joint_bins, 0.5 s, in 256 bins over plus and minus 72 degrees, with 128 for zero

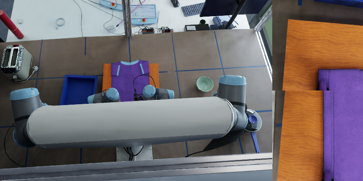R joints 17 -61 116 -101 101 -12, 267 -117 116, 0 -1 -100, 100 0 0, 11. L joints -17 -121 -115 -80 -101 -169, 263 112 113, -1 0 -100, 100 1 -1, 12. Camera -192 -11 1624, 36 -2 -93, -7 -100 -1

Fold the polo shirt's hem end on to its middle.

149 142 127 104 161 110 0 106 115 128 150 93 147 1
